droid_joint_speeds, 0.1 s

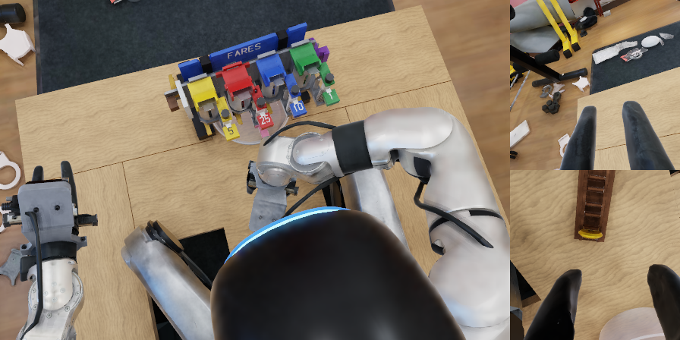R joints -78 -36 84 1 -13 14 60, 225 -34 254, -4 10 -99, 55 83 6, 48. L joints 8 87 5 -21 -57 1 16, 329 244 425, 96 -10 -26, -20 -90 -39, 20. Camera 118 34 942, 21 -9 -97, -38 -92 0

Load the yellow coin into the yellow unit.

[0.10, 0.02, -0.01, 0.05, 0.06, 0.07, -0.04, 0.44, 0.00, 0.00, 0.00, 0.00, 0.00, 0.00, 0.00, 0.75]
